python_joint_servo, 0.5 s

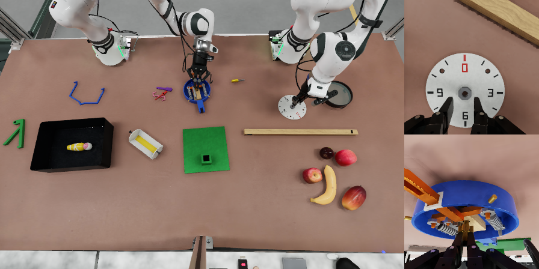R joints 63 35 22 -118 -74 111 -31, 227 -19 51, 75 -15 -64, 18 98 -1, 10. L joints -1 -7 -5 -168 -3 162 -30, 334 501 63, 0 0 -100, 46 -89 0, 32. Camera 819 26 939, -33 -2 -94, 0 100 -2
right.servo_j([1.092, 0.603, 0.382, -2.058, -1.292, 1.944, -0.546])
right.gripper.move(0.010)
left.servo_j([-0.013, -0.120, -0.095, -2.932, -0.050, 2.824, -0.529])
left.gripper.move(0.032)

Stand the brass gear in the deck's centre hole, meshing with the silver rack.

right.servo_j([1.089, 0.594, 0.384, -2.063, -1.288, 1.950, -0.550])
right.gripper.move(0.000)
left.gripper.move(0.031)
